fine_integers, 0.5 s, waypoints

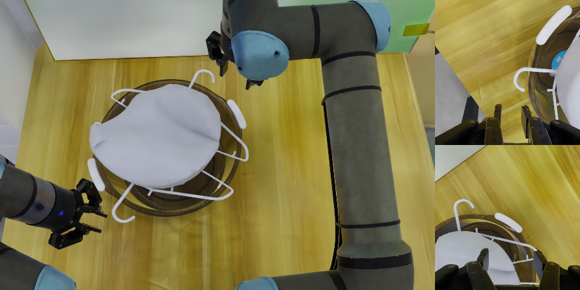R 702 -57 357, 0 0 -100, -49 -87 0, 60. L 395 210 278, 4 -34 -94, 92 -35 16, 28. Camera 235 -34 1101, 38 1 -92, 6 -100 1
70191,-5703,35748,-30346,8011,69,5980,39539,21038,27774,23450,15732,-2315,2758

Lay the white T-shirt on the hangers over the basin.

70498,-6209,35457,-30366,8006,125,5996,39547,21037,27772,23452,15736,-2320,2763
